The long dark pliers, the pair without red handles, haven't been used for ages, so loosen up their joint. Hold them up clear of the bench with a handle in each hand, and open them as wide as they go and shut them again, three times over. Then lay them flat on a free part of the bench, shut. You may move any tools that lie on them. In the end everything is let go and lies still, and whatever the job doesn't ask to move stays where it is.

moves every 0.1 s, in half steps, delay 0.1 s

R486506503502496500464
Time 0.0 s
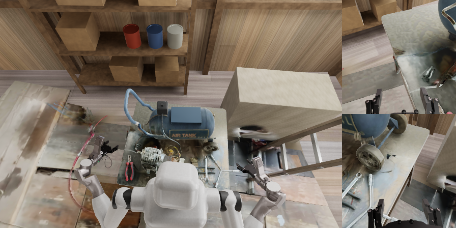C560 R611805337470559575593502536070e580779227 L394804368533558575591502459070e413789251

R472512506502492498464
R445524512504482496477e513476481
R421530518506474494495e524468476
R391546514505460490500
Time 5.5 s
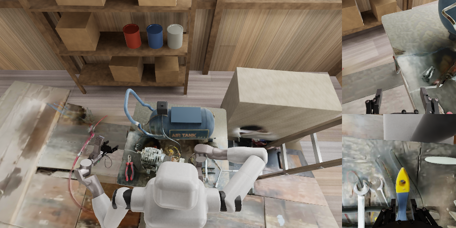C560 R538837324499597474400499503026e607736324 L394804368533558575591502459070e413789251

R500506502
R500504502500500500474e491488511
R500502500500498500474e491488511
R502500502500498498483
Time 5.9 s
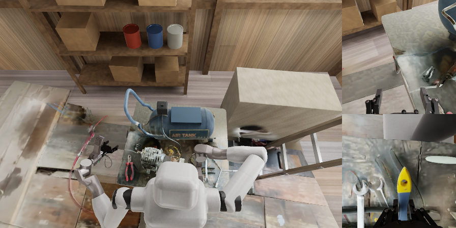C560 R538838324498597474400499503018e606735325 L394804368533558575591502459070e413789251

R500500502500500498483
R500500502500500500483
hold
hold
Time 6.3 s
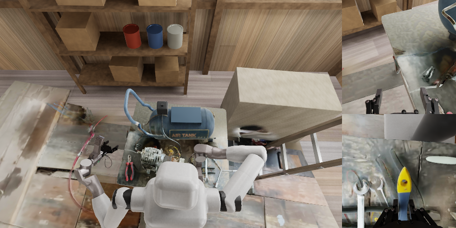C560 R538838324499597474400500502019e606735325 L394804368533558575591502459070e413789251

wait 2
R502492502
R502480500
R516462497504504498490
R526450498508510497490
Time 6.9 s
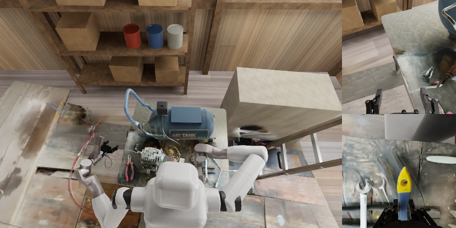C560 R539836325500597475400500503019e608733324 L394804368533558575591502459070e413789251

R554452496512516497490e554454446
R578456496514522495490e568456419
R598470498514524495490
R600482502512524495490
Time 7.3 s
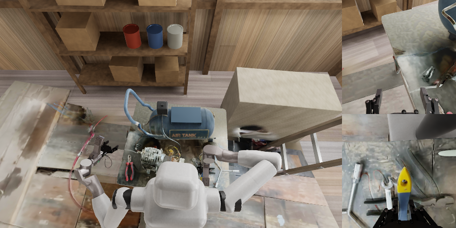C560 R552827324500599483401503516019e618726311 L394804368533558575591502459070e413789251

R603492504508522495490
R601496512506520498490
R600500520506518500490
R601504530506516500490
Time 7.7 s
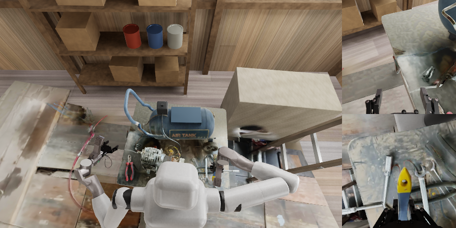C560 R573825326501599489404504529019e629726289 L394804368533558575591502459070e413789251

R595508541502510500490
R592510551
R576514572500492502490
R561516586500482502490
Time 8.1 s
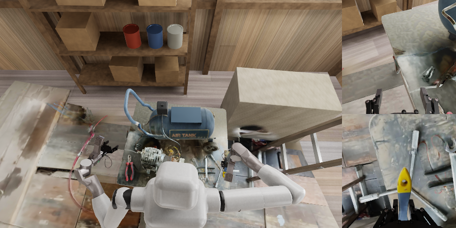C560 R591827335499599489405502532019e630727282 L394804368533558575591502459070e413789251

R529522592500472500490
R501530592498466502490e471514596
R483538571498470502490e470526581
R475548546498478502490
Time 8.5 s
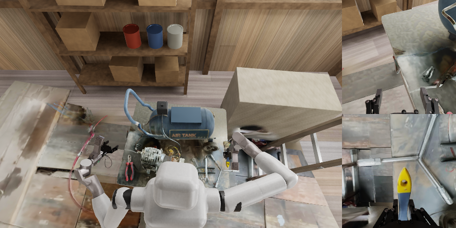C560 R596832354499599490401501512019e626727297 L394804368533558575591502459070e413789251

R481540517498486500490
R490528507
R496516500
R496506502
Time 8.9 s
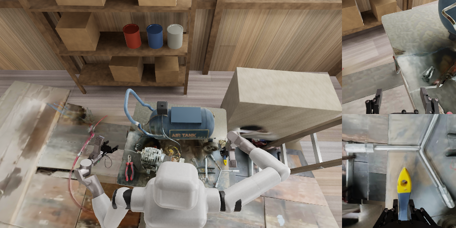C560 R594839358500599489400500504019e623730305 L394804368533558575591502459070e413789251

R496502502
R496500502
hold
hold
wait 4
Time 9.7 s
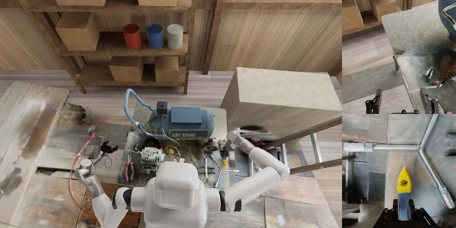C560 R593839358500599489400500504019e622731305 L394804368533558575591502459070e413789251

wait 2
R500502500
R500504500
R500506500
R500506500
R500506500
R500506500
